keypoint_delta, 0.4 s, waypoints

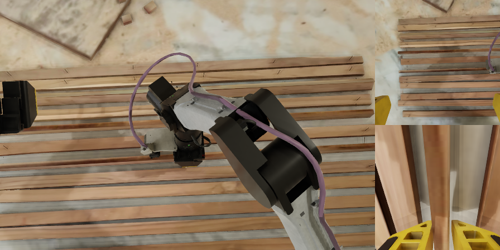R 3 896 236, 2 99 -14, -5 14 99, 16. L -279 504 208, -3 89 46, 100 1 5, 94. Camera 922, 0 94 33, 100 0 0

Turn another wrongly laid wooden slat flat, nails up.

R497478496490510565493493553 L500500500
